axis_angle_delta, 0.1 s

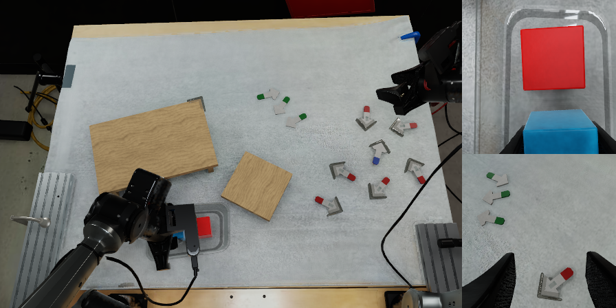R 423 -262 145, 43 56 -71, 70 -70 -13, 50. L 158 179 39, 5 -27 -96, -99 -13 -1, 37. Camera 18 48 837, 36 2 -93, -1 -100 -2

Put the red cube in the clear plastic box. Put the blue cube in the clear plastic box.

right position: 0.4 -0.6 0.0; rotation: 0.55 -0.58 0.60 2.6; gripper: 5.0
left position: 0.0 0.1 -1.2; rotation: 0.55 0.69 -0.46 0.8; gripper: 0.0
